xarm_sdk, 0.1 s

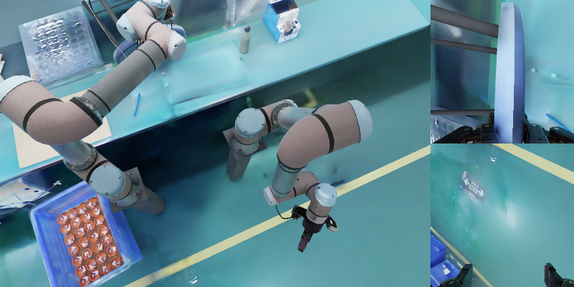R -524 -333 742, -51 30 -81, 36 -78 -51, 88. L 491 -52 1058, 38 21 -90, -92 -4 -40, 32. Camera -340 4 1962, 30 -13 -95, -40 -92 0
right.set_servo_cartesian([-523.6, -332.6, 741.9, -147.7, 17.0, 35.0])
right.set_gripper_position(850)
left.set_servo_cartesian([491.2, -51.8, 1057.7, -156.1, 10.3, -82.9])
left.set_gripper_position(312)

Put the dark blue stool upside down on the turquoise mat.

right.set_servo_cartesian([-523.7, -332.4, 742.1, -147.6, 17.0, 35.1])
left.set_servo_cartesian([474.3, -64.6, 1048.2, -152.3, 10.6, -73.8])
left.set_gripper_position(0)
